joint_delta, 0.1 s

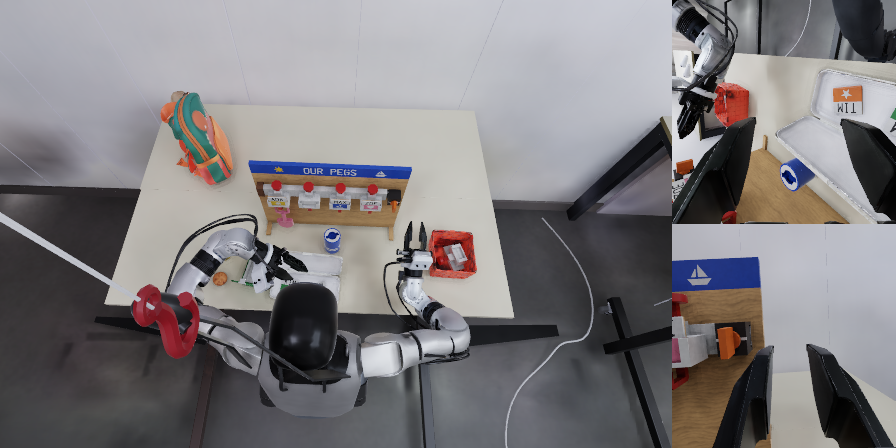R joints -36 -72 71 4 47 -69 -51, 339 -246 208, 89 -3 45, 0 -100 -5, 21. L joints -71 73 -54 2 -22 -63 -63, 207 61 172, -18 -75 -64, -10 66 -75, 58. Camera -107 -45 1069, 46 1 -89, 4 -100 1

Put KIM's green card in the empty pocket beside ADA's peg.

R500500500500500500500501 L459491484484540530446501
